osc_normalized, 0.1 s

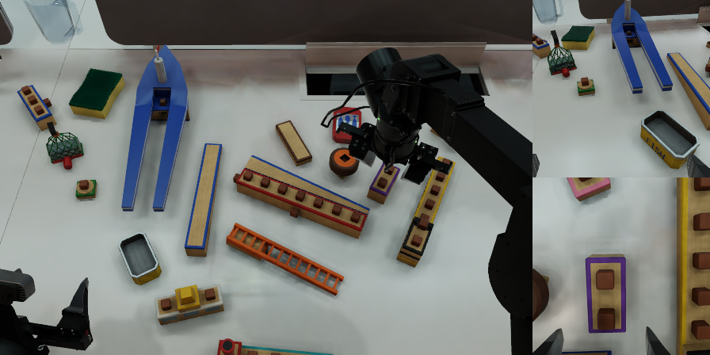R 468 -191 78, 22 -13 -97, -47 -88 2, 51. L 240 278 122, 95 -11 -28, -11 -99 0, 89. Camera -3 -8 719, 57 2 -82, 3 -100 0

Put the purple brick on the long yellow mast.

[0.011, -0.008, -0.051, 0.007, 0.003, 0.006, -0.17, 0.000, 0.000, 0.000, 0.000, 0.000, 0.000, -1.00]
